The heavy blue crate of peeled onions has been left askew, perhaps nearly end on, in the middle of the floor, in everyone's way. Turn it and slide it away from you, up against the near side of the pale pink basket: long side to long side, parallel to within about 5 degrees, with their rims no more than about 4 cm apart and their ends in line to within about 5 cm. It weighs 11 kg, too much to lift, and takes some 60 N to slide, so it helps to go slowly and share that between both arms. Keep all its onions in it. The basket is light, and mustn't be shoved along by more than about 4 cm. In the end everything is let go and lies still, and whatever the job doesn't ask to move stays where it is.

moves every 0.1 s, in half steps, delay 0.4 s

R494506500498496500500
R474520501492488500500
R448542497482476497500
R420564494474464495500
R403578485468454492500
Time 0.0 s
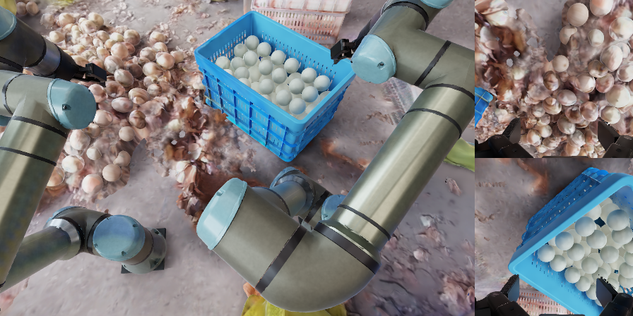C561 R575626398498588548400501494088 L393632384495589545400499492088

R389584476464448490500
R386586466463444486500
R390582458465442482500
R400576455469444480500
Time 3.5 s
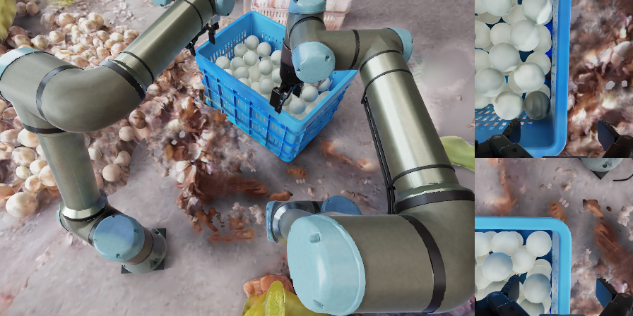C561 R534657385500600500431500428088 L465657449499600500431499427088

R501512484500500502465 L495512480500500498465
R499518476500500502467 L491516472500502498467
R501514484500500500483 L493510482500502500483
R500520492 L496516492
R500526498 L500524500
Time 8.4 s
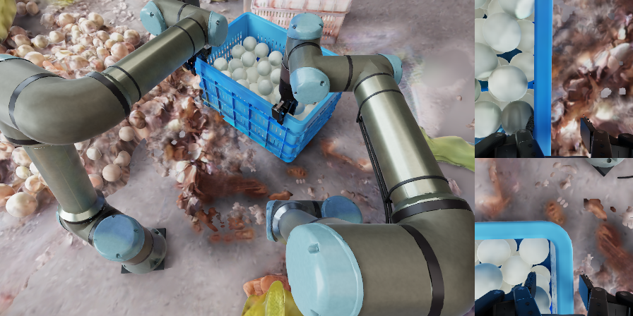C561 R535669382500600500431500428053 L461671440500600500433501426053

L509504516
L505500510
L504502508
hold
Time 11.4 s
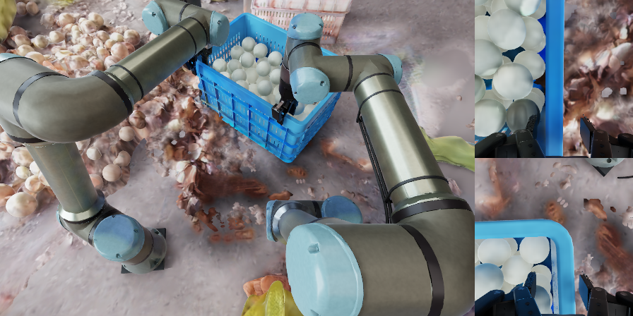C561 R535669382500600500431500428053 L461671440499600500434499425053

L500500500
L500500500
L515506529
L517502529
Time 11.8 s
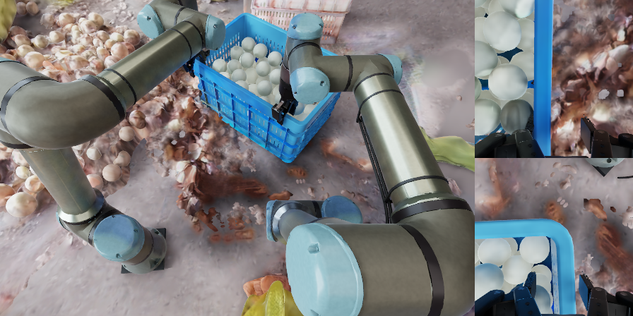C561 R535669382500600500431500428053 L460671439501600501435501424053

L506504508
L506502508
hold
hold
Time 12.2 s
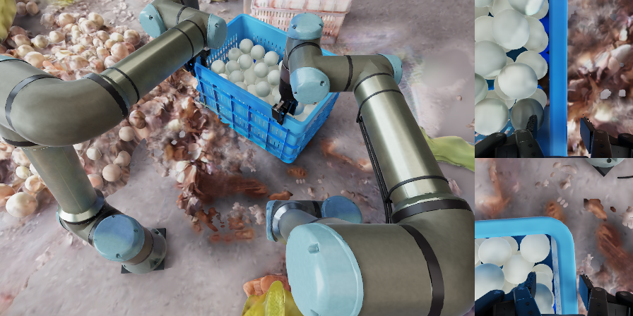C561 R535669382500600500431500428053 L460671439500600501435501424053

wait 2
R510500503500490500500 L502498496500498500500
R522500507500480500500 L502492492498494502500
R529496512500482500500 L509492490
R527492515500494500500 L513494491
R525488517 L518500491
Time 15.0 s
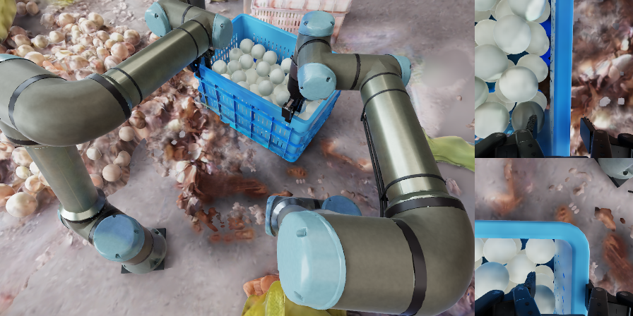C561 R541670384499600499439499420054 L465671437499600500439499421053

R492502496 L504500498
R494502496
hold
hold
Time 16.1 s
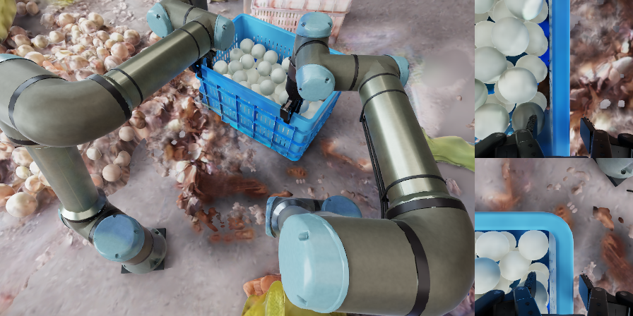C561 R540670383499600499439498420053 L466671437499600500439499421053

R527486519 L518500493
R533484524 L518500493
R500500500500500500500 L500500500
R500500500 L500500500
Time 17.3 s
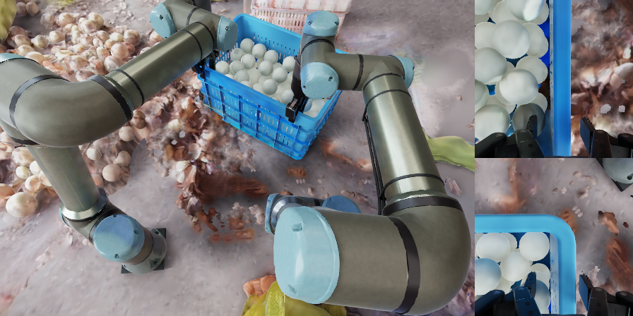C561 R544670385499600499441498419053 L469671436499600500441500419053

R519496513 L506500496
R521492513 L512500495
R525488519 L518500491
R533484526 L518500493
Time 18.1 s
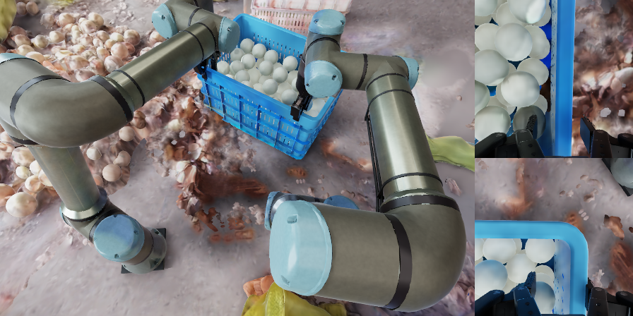C561 R547670386499600500444499417053 L471670435500600500443500418053

R494504496
hold
hold
hold
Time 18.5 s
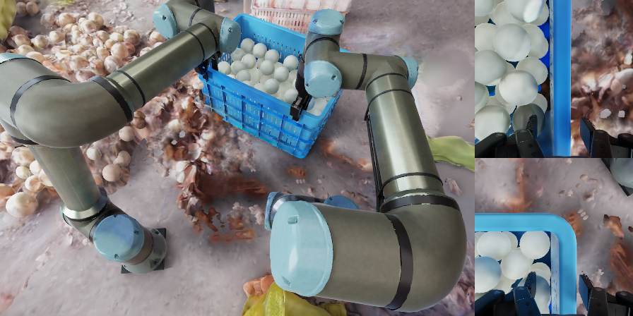C561 R547670386499600499443499417053 L471670434499600500443500418053

R512500505 L498500502500498500500
R524500509500496500500 L496500502500496500500
R529500514 L496500502500494500500
R527494517 L502500498
R525490519 L510500497
R525486521 L518500493
R531482526 L520500493
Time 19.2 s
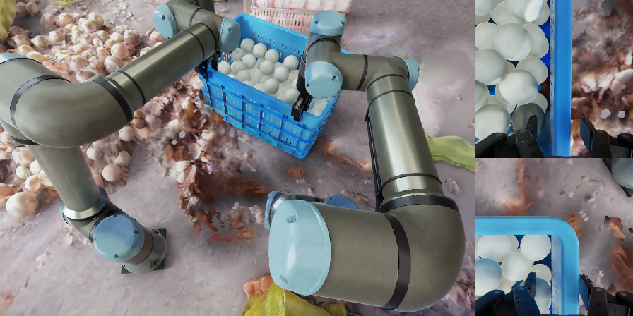C561 R548671386499600499444499417053 L471670434499600500444500417053

R500500500500500500500 L500500500
R500500500 L500500500
hold
R492504492 L506500498
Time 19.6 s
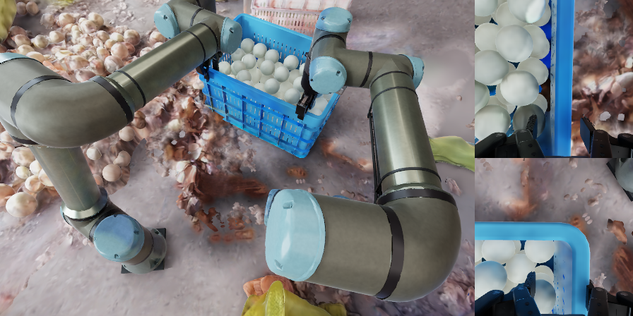C561 R550671387499600498445498416054 L473670434499600500445500416053

hold
hold
hold
hold
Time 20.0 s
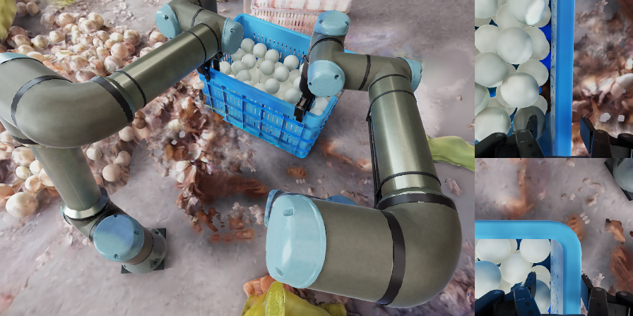C561 R550671386499600498445498416053 L473670434499600500445500416053

R504498506502498498500 L492502502
R509496513504498496500 L484502505
R517492517 L492502502
R521490519 L504500498
R525488519 L516500493
R500500500500500500500 L500500500
R500500500 L500500500
L496500502
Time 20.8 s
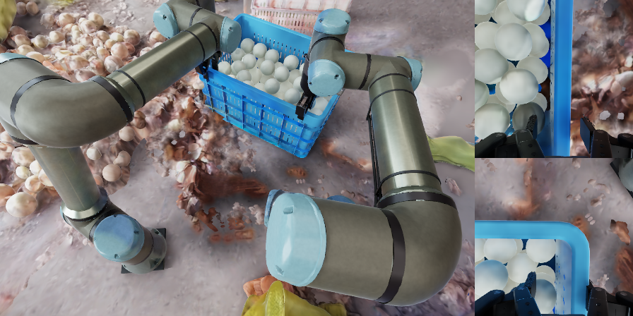C561 R551671388500600500446500416054 L472670434499600500445500416053

R496500498
hold
hold
R500502498 L494500502
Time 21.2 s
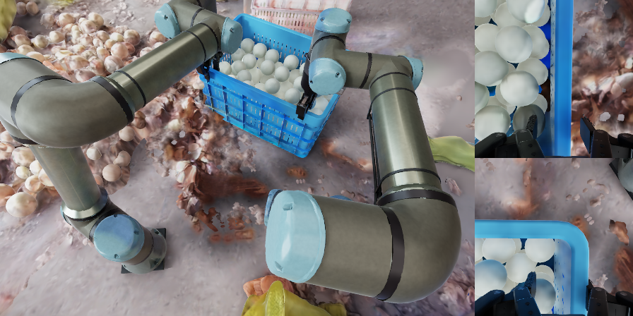C561 R551670388499600499446499416053 L473670434499600500445500416053

R502502498500500498500 L488500505500498500500
R510496507 L494500502
R519492515 L506500498
R525488521 L516500493
R531486524 L518500493
R500500500500500500500 L500500500
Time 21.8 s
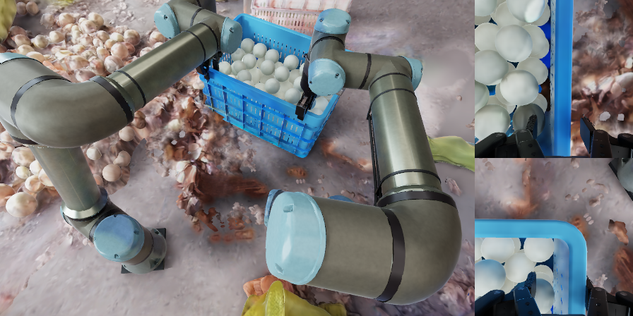C561 R551671388499600499446499416053 L472670434499600500445500416053

R500500500 L500500500
R479506487
R488504493
R494502496
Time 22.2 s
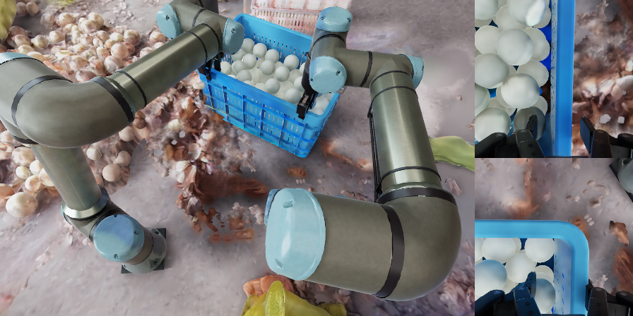C561 R553670389499600498446498416053 L474670433499600500446500416053

hold
hold
R512500505502498500500 L498500502500498500500
R524500509504496498500 L494500502500496500500
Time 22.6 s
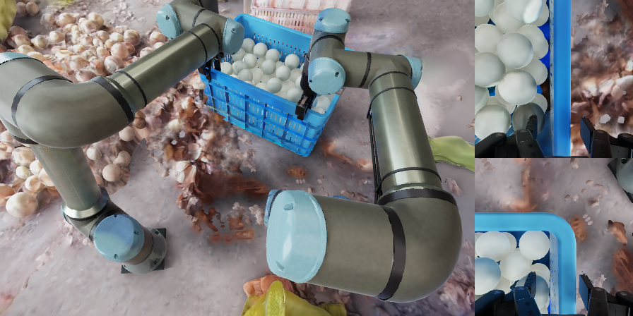C561 R551671388499600498446498416053 L474670433499600500446500416053

R525500511504496498500 L494500504500494500500
R521496513 L502500500
R521492517 L510500497
R527488521 L516500493
R533484528 L518500493
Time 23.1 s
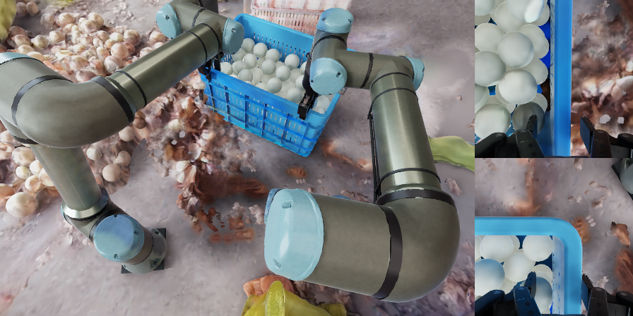C561 R553671389500600500448500415053 L474670433499600500447500415053

R500500500500500500500 L500500500
R500500500 L500500500
R477506483 L496500502
R485506489 L504500498
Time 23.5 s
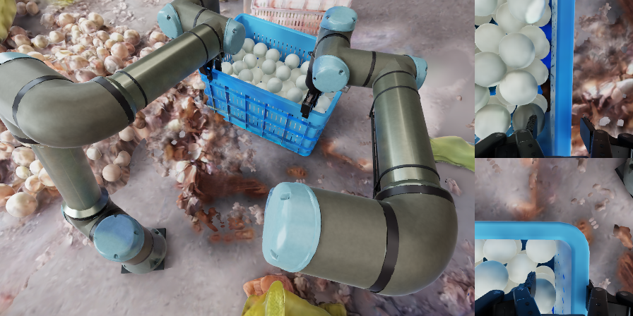C561 R554671389500600499448499414053 L475670433499600500448500414053

hold
hold
hold
hold
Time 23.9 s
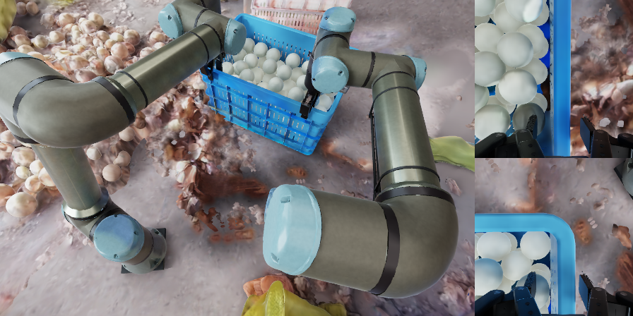C561 R554671389500600499448499414053 L476670433499600500448500414053

R512500507502498500500 L498500500500498500500
R521500513502496498500 L496500500500496500500
R525500515502494498500 L494500500
R521496515 L502500498
R521490519 L510500497
R523486521 L516500495
R531482528 L518500495
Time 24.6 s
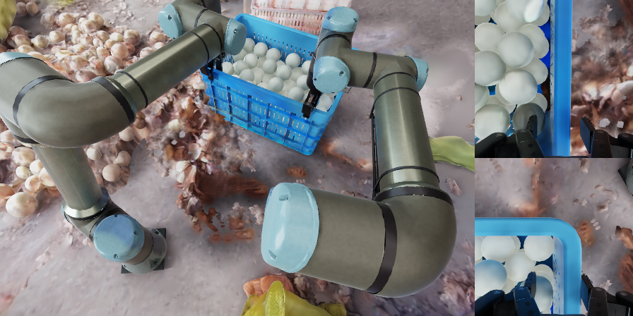C561 R556671390500600500449500414053 L476670433499600500449500414053

R500500500500500500500 L500500500
R500500500 L500500500
R481506485 L496500502
R484504491
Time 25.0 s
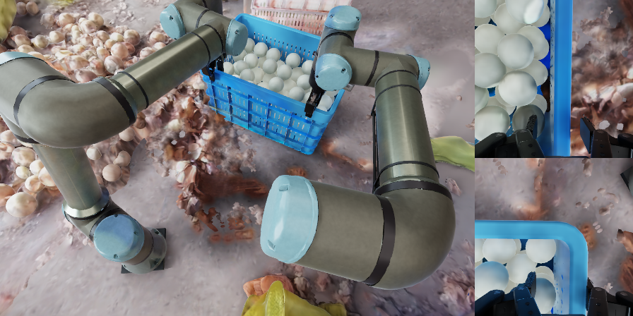C561 R558671391500600499451499413053 L477670432499600500450499413053

R494502496
hold
hold
hold
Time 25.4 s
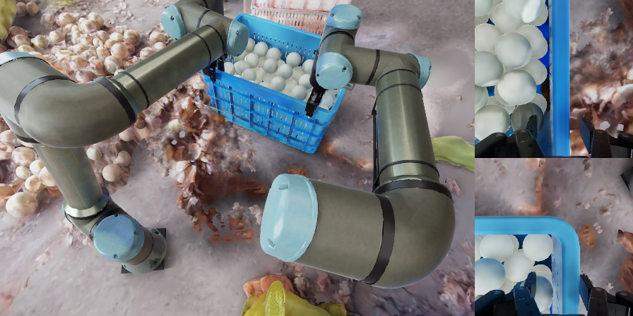C561 R558670391500600499451499413053 L478670432499600500450499413053

hold
R510500507502498500500 L498500500500496500500
R519500515502496500500 L494500502500494500500
R519500513 L494500502500494500500
R517496515 L502498500
R519490517 L512498497
R525486523 L520498495
R531482528 L520498495
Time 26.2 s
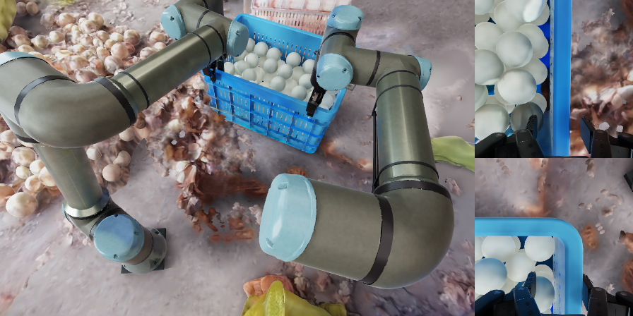C561 R559671392500600500452500412053 L477670432499600500452499412053

R532480534 L520500495
R500500500500500500500 L500500500
R500500500 L500500500
R475512475
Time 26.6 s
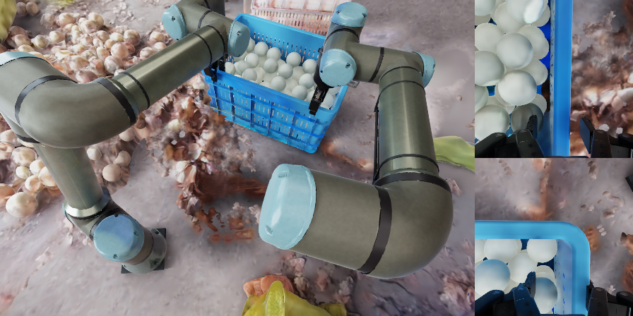C561 R562670393499600498452498412054 L479670432500600500452500412053

R489506487
R496502494
hold
hold
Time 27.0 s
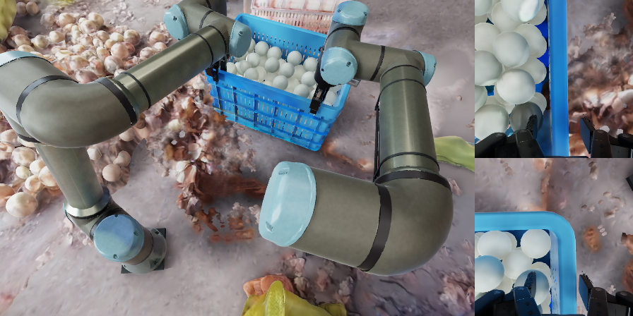C561 R561670393499600498452498412053 L480670431499600500452500412053

R510500505502498500500 L500500500500498500500
R521500511504494500500 L500500500500494500500
R529500518504492498500 L500500500500492500500
R527500515502494498500 L500500500502492498500
R523496517 L506500498
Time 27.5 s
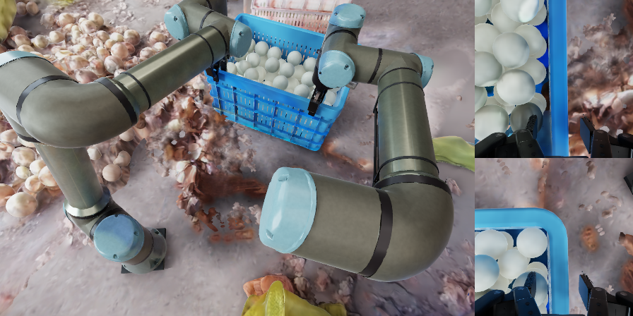C561 R560671392499600498453498412053 L480670431499600500453499412053

R523490521 L512500497
R523486525 L518500495
R529484530 L520500497
R500500500500500500500 L500500500
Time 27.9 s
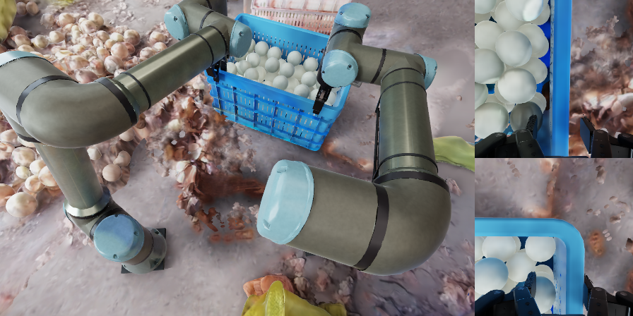C561 R565671394500600500456500410053 L480670431500600500456500410053

R500500500 L500500500
R477510477 L496500500
R489504489
hold
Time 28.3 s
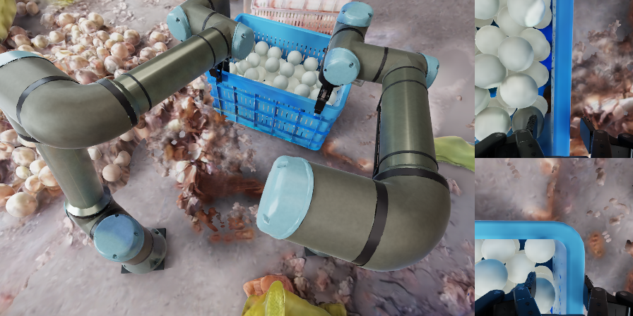C561 R567670396500600499456499410054 L483670431500600501457501410053

hold
hold
hold
R508500508500498500500 L498500502500498500500
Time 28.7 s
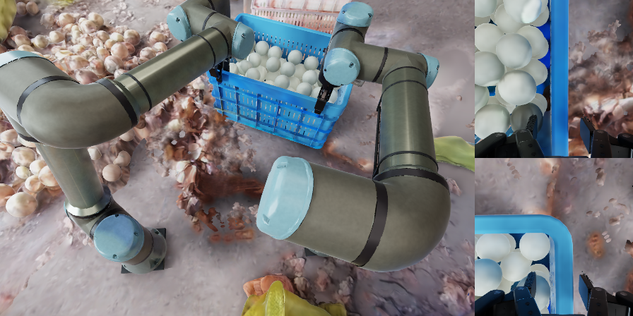C561 R565671394500600499456499410053 L483670431500600501457501410053

R517500517502494500500 L496500502500496500500
R521498523502494500500 L494500502
R521494523 L502502500
R521490523 L510502499
R523488525 L518502497
R528482532 L520502497
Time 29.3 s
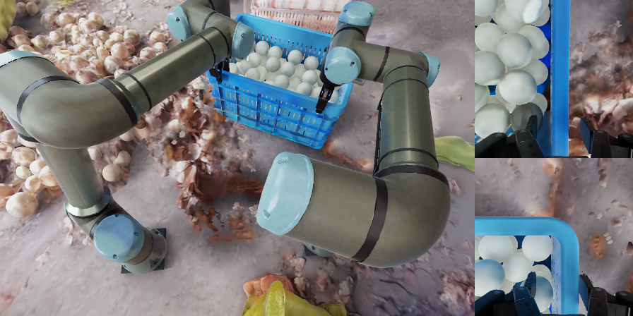C561 R567671395500600499458499409053 L483670431500600501458501409053

R500500500500500500500 L500500500
R500500500 L500500500
R479508481
R490502493
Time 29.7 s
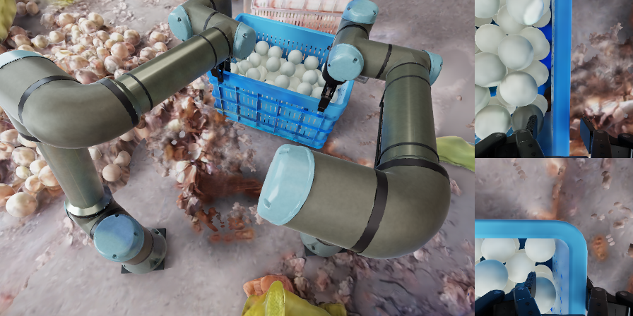C561 R568671397499600498459498409053 L484670430500600501458501409053

R494502496
hold
hold
hold
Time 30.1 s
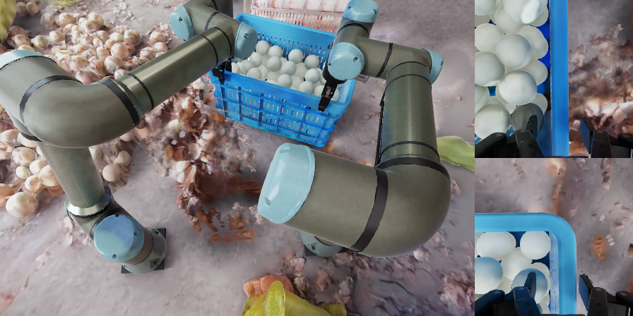C561 R568671396499600498459498409053 L485670430500600501458501409053

R510500507502498498500 L500500500500498500500
R519498515504496498500 L498500500500494500500
R529498520504494496500 L498500502498492502500
R527494521 L504500500
R523490523 L512500499
R523486525 L518502497
R526482531 L520502497
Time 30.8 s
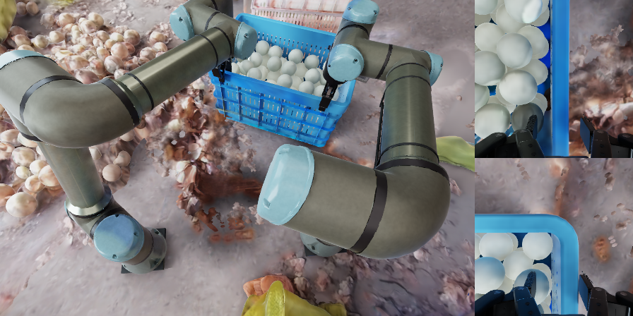C561 R570671397499600500460499408053 L485670430500600501460501408053

R500500500500500500500 L500500500
R500500500 L500500500
R483506483
R488502491
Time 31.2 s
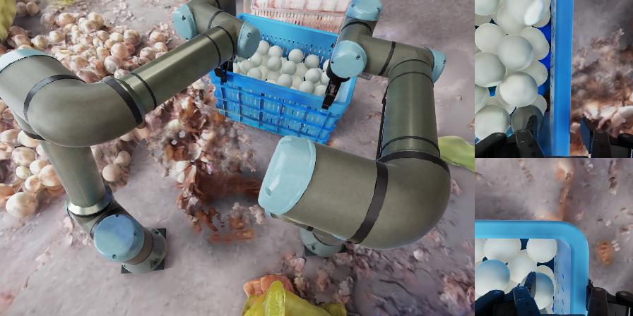C561 R572671399500600499461499408053 L487670430499600500462500408053

hold
hold
hold
hold
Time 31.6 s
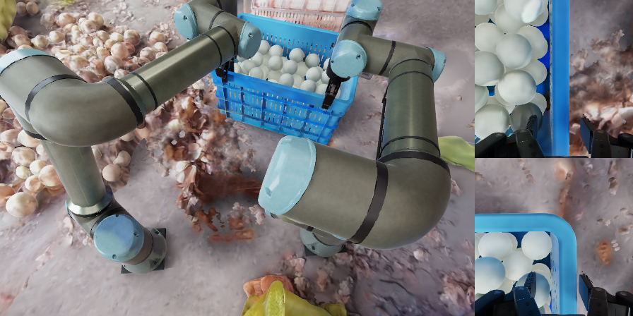C561 R572670399500600499461499408053 L487669430499600500462500408053

R510500507502498500500 L498500502500498500500
R519500515502494500500 L494500502500494500500
R521500515502494500500 L494500502
R519496519 L502500500
R519490521 L512500499
R521488527 L518500497
R526484533 L520500497
